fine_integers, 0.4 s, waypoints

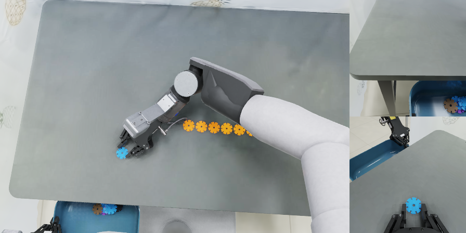R 268 145 13, -56 63 -54, 74 67 3, 26. L 71 340 -61, 74 -6 -67, -1 -100 7, 3. Camera 147 6 854, 25 2 -97, 4 -100 -1
26797,14533,1273,-8695,-20067,-5068,2614,7105,33960,-6059,28030,286,12481,264

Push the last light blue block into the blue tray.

21117,17730,1227,-7800,-20383,-4628,2588,7112,33947,-6061,28026,271,12488,0
